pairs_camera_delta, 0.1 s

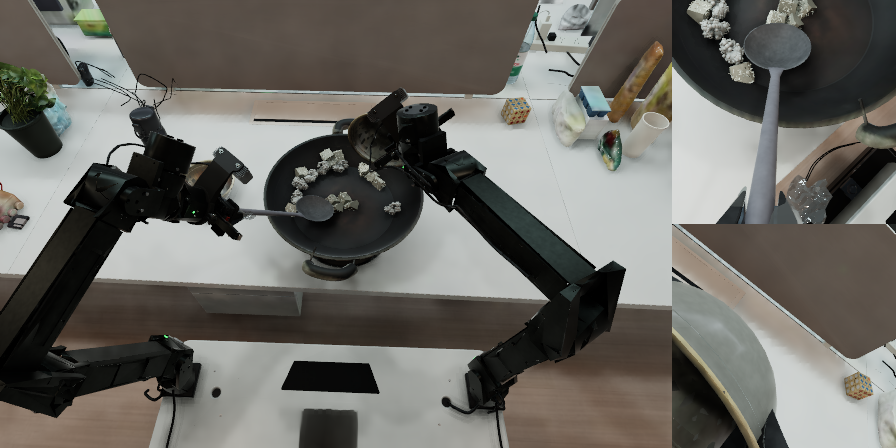R 144 -195 792, 3 -56 83, 78 -50 -37, 5. L -177 -19 715, 46 10 88, 70 57 -43, 15. Camera 855, -2 -56 -83

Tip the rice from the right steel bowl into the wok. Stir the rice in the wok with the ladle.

R: position x=+0 y=+0 z=+0 rotation rx=+0.0 ry=+0.0 rz=-0.1 grip=-5 | L: position x=+13 y=+18 z=-11 rotation rx=-0.4 ry=+2.0 rz=+4.9 grip=-15
